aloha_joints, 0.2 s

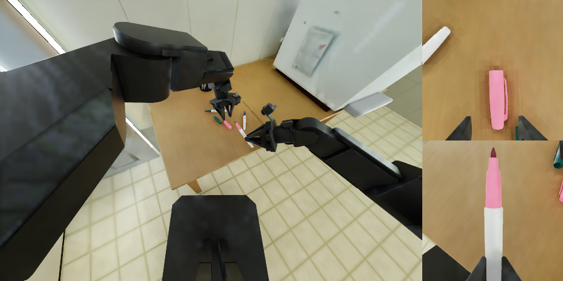R joints -17 48 36 -116 -67 13 51, 444 -117 95, 24 75 -61, 82 -50 -29, 10. L joints 80 6 -108 39 -23 -68 58, 591 -51 48, -41 -28 -87, -55 83 -1, 34. Torso joints 100. Base. Camera 220 25 470, 50 -1 -87, -1 -100 0
[1.390, 0.112, -1.891, 0.680, -0.402, -1.190, 1.015, 0.34, -0.291, 0.829, 0.631, -2.017, -1.175, 0.223, 0.886, 0.10, 0.100, 0.000, 0.000, 0.000]

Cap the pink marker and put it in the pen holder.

[1.348, 0.112, -1.891, 0.665, -0.398, -1.174, 0.993, 0.35, -0.291, 0.829, 0.631, -2.017, -1.175, 0.223, 0.886, 0.00, 0.100, 0.000, 0.000, 0.000]
